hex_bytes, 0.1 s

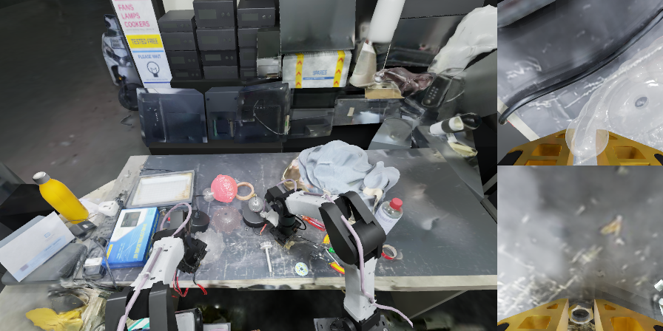R 108 829 420, 1 100 -1, 73 0 68, 14. L -195 784 324, 10 97 20, 47 -22 85, 12. Camera 842, -2 71 70, 100 3 0

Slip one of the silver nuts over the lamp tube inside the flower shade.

7E281475880A8577EEE9080384A74F7EF7FF845F15
